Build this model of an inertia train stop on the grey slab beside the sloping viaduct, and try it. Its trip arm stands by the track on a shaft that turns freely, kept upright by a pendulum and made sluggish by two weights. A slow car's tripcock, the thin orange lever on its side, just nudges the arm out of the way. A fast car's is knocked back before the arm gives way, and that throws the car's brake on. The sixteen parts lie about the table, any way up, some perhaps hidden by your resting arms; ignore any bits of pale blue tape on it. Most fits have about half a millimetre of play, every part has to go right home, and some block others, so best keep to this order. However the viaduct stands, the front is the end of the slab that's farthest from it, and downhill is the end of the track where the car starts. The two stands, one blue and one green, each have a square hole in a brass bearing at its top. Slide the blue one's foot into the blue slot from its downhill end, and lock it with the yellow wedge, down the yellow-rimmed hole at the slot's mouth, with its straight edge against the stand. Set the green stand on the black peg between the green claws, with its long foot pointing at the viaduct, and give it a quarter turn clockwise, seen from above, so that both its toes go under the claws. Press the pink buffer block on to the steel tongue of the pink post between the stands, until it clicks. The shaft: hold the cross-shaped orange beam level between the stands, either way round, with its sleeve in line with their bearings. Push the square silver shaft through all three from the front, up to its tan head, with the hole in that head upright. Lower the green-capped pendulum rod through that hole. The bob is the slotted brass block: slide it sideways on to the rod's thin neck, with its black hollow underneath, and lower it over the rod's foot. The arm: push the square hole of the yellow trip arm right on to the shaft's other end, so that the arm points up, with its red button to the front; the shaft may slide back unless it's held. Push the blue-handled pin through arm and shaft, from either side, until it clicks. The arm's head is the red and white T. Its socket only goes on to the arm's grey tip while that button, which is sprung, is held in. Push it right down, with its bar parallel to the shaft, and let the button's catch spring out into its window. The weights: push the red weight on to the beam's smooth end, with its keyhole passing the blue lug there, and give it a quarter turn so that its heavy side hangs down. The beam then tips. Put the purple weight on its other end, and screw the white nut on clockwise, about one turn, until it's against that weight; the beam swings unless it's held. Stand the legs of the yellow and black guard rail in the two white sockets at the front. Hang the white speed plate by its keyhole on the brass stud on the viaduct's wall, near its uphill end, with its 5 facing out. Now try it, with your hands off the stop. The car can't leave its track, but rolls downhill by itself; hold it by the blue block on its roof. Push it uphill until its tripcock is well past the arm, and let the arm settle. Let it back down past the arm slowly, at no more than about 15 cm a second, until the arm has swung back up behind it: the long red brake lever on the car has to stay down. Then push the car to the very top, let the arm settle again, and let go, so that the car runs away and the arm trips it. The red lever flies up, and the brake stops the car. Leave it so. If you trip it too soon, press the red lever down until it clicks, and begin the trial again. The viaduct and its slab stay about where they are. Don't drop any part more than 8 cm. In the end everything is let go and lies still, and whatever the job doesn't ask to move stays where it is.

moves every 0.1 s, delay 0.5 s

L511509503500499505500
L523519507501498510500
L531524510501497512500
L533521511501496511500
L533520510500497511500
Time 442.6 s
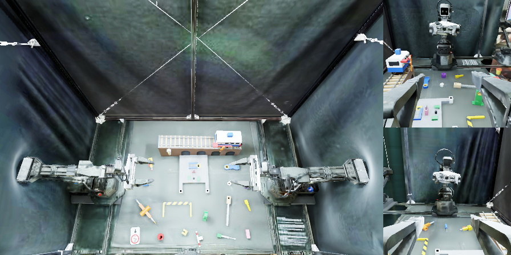C564 R544731306400496502498504400063 L462731308600493501501494400063

L533519510500497510500
L533520511501497509500
L533521511501497509500
L523510507500498505500
L524508508500498504500
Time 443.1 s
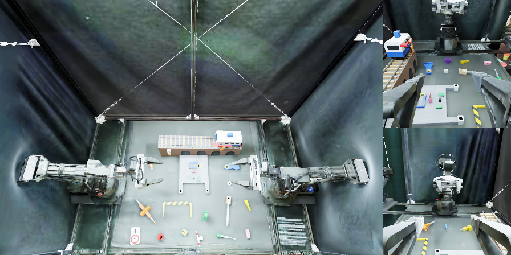C564 R544731306400496502498504400063 L472743311599510504505496400063

L528511509500499504500
L532517511501498506500
L523508508501499503500
L525506508501499502495
L529511509501499502495
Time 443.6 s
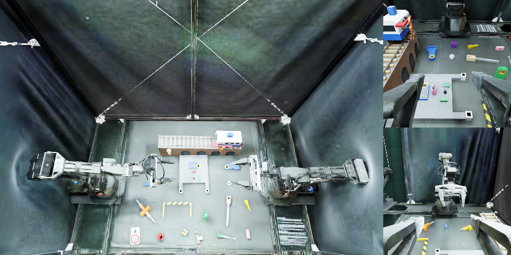C564 R544731306400496502498504400063 L484754314596526508509497400063

L534514511500498503500
L524506508
L525505508501499500500
L530509510501499501500
L535512511501499501500
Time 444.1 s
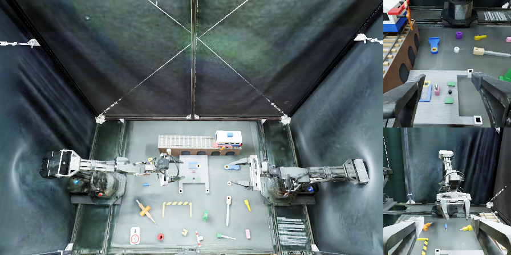C564 R544731306400496502498504400063 L493762318593535509511499401061

L525504509
L525503509501499499500
L531505509
L536509511501499499500
L526502509
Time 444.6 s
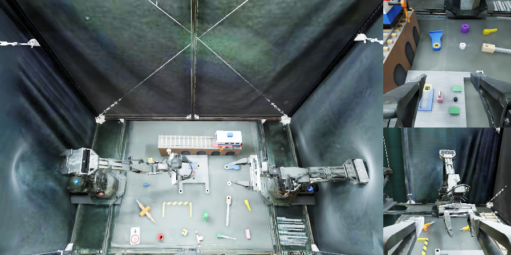C564 R544731306400496502498504400063 L505773322590542511513499401058

L527501509501499498494
L532503510502499497494
L537507512502499497500
L527499509501499497500
L528498509501499496500
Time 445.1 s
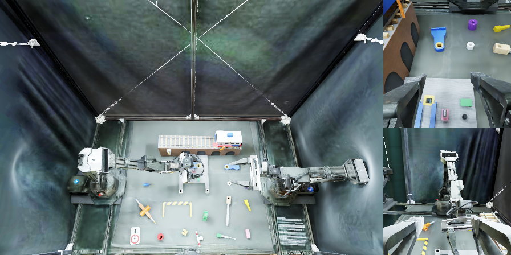C564 R544731306400496502498504400063 L516781325588545512513500401058

L533501510501499496500
L536503511502499496500
L528496509501499495500
L525493508501499495500
L523493507501500496500
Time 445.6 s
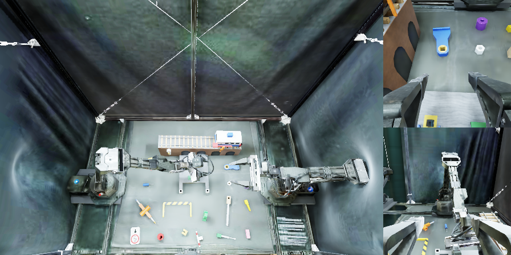C564 R544731306400496502498504400063 L527789329588546513514502401053

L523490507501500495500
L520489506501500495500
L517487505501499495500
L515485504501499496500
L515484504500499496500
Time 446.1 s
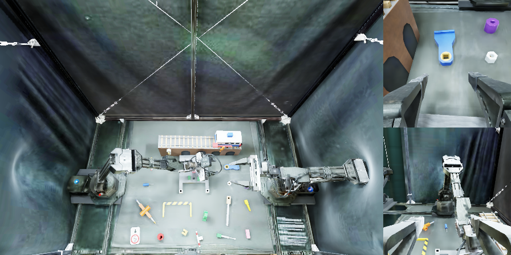C564 R544731306400496502498504400063 L538796331588546514515503401053

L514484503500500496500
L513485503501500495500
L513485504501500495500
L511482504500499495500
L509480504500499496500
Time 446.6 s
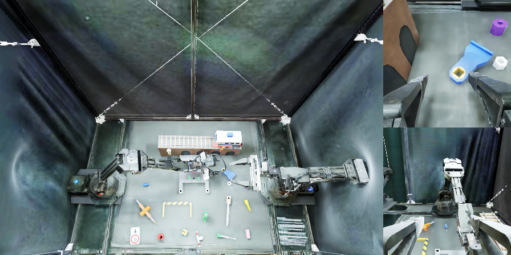C564 R544731306400496502498504400063 L543799333588545515515503401053

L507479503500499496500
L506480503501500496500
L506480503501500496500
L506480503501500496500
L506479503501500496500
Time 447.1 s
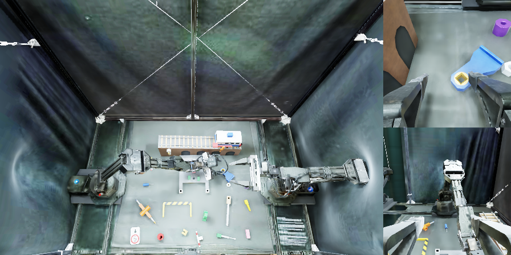C564 R544731306400496502498504400063 L546801334588545515515503401053

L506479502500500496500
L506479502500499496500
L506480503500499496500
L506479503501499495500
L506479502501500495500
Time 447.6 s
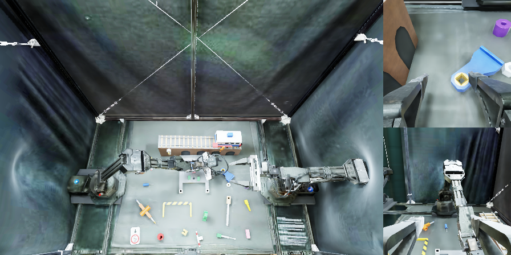C564 R544731306400496502498504400063 L546801334588545515515503401053

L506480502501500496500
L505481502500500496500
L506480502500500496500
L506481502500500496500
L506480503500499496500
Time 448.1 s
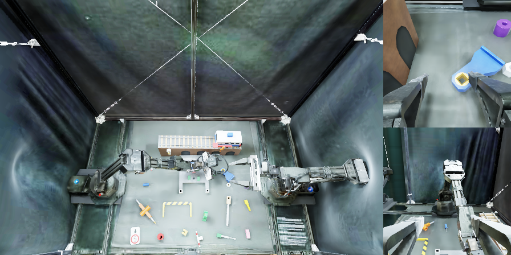C564 R544731306400496502498504400063 L546801334588545515515503401053

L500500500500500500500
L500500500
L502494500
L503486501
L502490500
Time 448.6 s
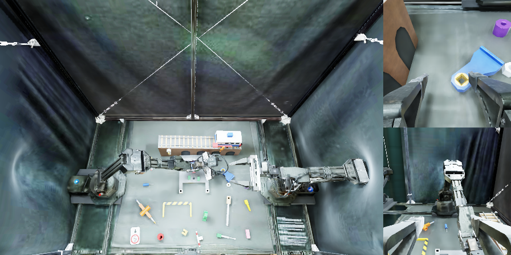C564 R544731306400496502498504400063 L546801334588544515515503401053

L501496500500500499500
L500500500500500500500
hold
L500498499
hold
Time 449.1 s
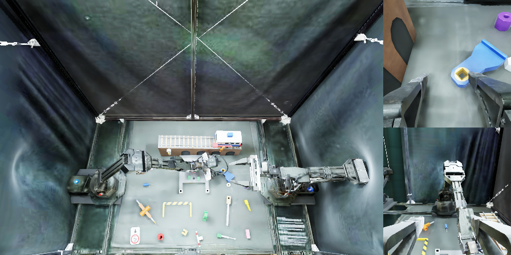C564 R544731306400496502498504400063 L546804334588546515515503401053

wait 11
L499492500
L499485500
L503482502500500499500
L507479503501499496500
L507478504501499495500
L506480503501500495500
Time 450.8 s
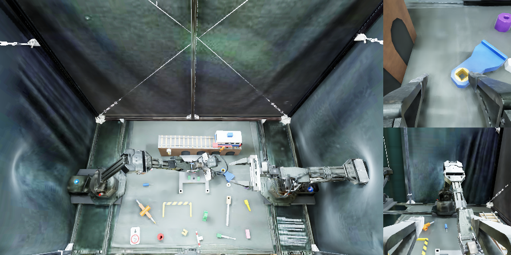C564 R544731306400496502498504400063 L546804334588545515515503401053

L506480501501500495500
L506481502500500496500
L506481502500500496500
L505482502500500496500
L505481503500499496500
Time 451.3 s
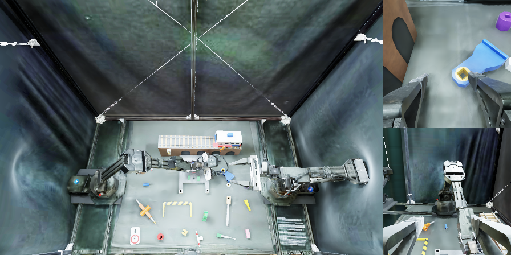C564 R544731306400496502498504400063 L546804334587547515515503401053

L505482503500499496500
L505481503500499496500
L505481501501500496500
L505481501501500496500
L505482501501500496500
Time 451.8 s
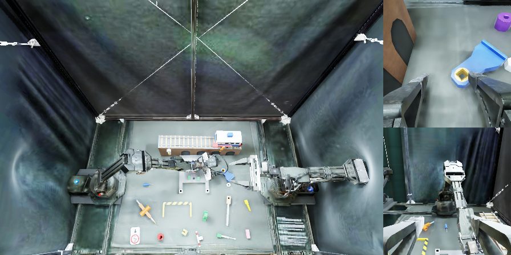C564 R544731306400496502498504400063 L546804334588546514515503401053

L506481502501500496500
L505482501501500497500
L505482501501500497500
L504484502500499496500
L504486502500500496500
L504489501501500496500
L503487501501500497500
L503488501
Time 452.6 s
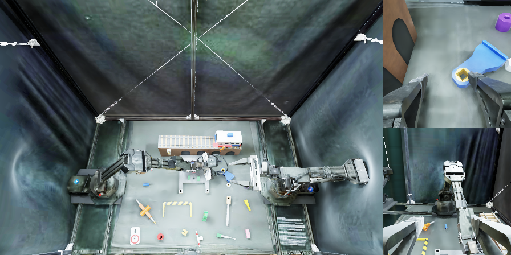C564 R544731306400496502498504400063 L546804334588546515515503401053

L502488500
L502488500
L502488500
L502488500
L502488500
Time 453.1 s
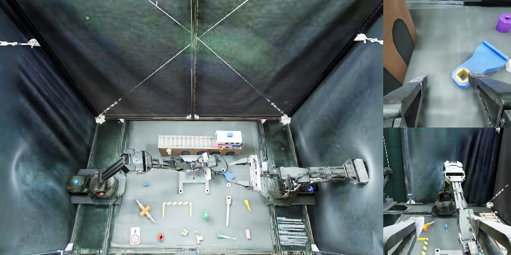C564 R544731306400496502498504400063 L546804334588545515515503401053

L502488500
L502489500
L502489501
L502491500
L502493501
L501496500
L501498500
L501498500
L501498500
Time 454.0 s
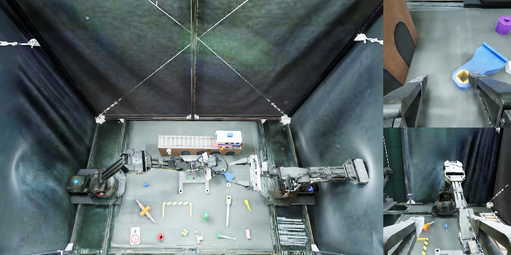C564 R544731306400496502498504400063 L547803334588544515515503401053

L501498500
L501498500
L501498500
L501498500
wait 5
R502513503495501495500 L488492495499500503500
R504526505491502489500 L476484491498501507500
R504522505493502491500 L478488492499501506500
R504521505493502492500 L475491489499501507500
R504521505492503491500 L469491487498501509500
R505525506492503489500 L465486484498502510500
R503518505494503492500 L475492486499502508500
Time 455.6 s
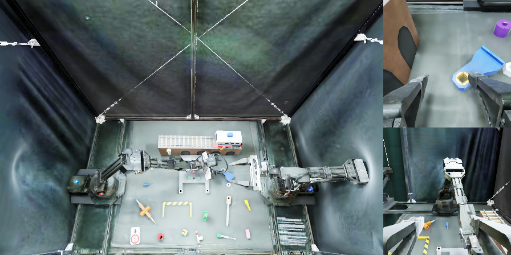C564 R544733306400499502498500400063 L545800334588545515515503401053

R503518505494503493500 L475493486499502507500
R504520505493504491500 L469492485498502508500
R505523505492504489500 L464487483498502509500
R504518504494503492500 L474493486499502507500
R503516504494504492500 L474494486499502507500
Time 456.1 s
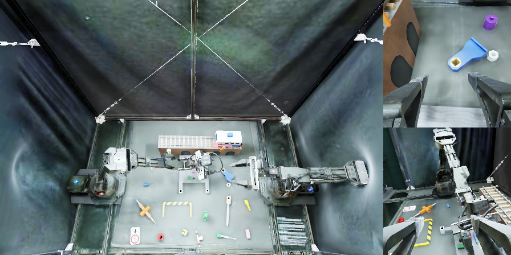C564 R546742308401514504494489401063 L534791331583554514514503401053

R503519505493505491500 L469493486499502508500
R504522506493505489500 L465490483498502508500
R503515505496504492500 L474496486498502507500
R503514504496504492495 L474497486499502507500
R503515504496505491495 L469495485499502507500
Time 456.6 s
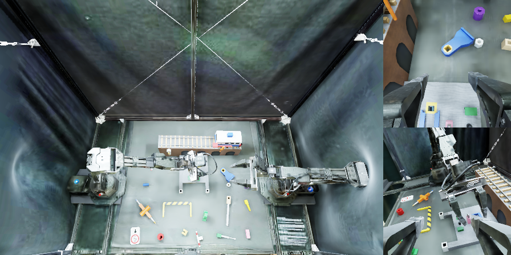C564 R547749309404526506488481403063 L522783327579561511512502401053

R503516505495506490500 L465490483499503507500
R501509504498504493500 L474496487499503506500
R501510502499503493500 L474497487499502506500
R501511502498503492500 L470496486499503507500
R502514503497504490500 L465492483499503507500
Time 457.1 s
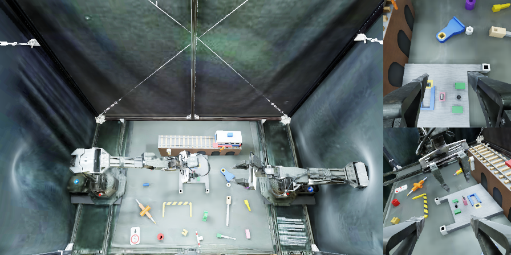C564 R549758311409540509479473406060 L511776322574566509511502401053

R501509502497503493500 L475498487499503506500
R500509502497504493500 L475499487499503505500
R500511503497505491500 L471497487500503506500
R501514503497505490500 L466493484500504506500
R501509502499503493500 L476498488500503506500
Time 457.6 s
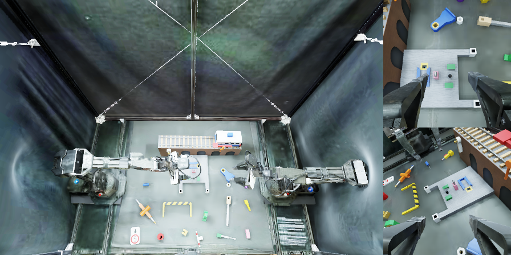C564 R551765313417554513467471410059 L498767317571570507508501400053

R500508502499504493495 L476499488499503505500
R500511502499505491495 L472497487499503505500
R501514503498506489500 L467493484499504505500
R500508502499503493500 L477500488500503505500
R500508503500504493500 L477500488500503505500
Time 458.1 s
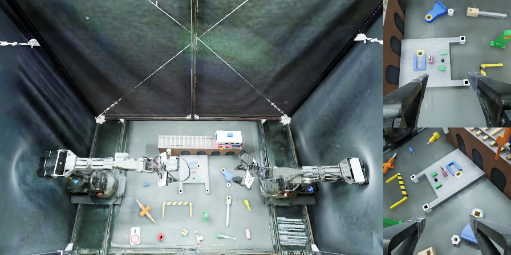C564 R552772314426566516456471415059 L486759312569572504504501400053

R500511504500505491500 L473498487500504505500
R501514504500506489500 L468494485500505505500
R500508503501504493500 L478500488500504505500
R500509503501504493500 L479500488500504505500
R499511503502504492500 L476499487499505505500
